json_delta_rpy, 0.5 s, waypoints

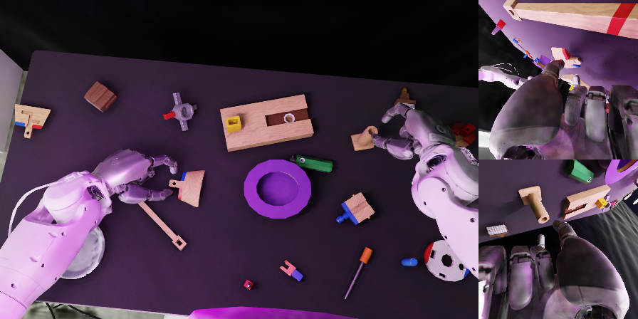R 560 -222 111, 23 44 -87, -88 48 1, 34, tips -48 -74 199, -45 -117 200, -24 -78 97, -4 -79 90, 16 -86 80. L 412 229 35, -3 -64 -77, 100 -5 0, 37, tips -46 77 196, -45 123 196, -24 82 99, -5 83 92, 16 87 82. Camera 238 50 953, 26 3 -97, 11 -99 0

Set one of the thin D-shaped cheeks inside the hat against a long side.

{"right": {"position": {"x": -0.1, "y": 0.1, "z": -0.1}, "rotation": {"roll": 0.0, "pitch": 0.1, "yaw": 0.0}, "grip": 0.39, "thumb": {"thumb_x": 0.5, "thumb_y": -0.9, "thumb_z": -0.2}, "index": {"index_x": 0.3, "index_y": 0.8, "index_z": -0.2}}, "left": {"position": {"x": 0.9, "y": -4.9, "z": -17.9}, "rotation": {"roll": -0.1, "pitch": -0.1, "yaw": 0.1}, "grip": 0.31, "thumb": {"thumb_x": 1.5, "thumb_y": 3.1, "thumb_z": -0.9}, "index": {"index_x": 0.6, "index_y": -1.8, "index_z": -0.4}}}
